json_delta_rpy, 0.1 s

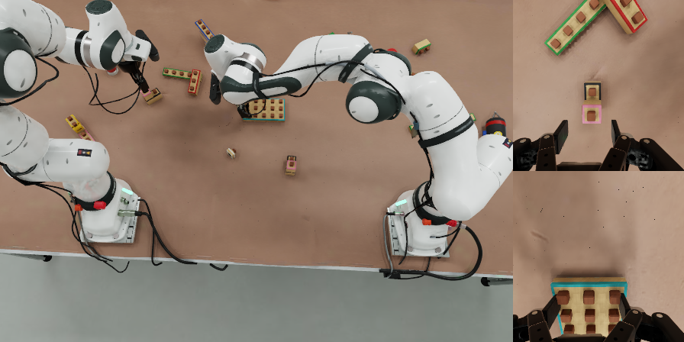R 374 62 24, -1 -26 -97, 100 3 -2, 78. L 402 457 108, 0 1 -100, -78 -62 0, 60. Camera -307 -3 1138, 36 2 -93, 5 -100 -1

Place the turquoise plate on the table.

{"right": {"position": {"x": -0.3, "y": -0.1, "z": -0.2}, "grip": 0.42}, "left": {"grip": 0.66}}
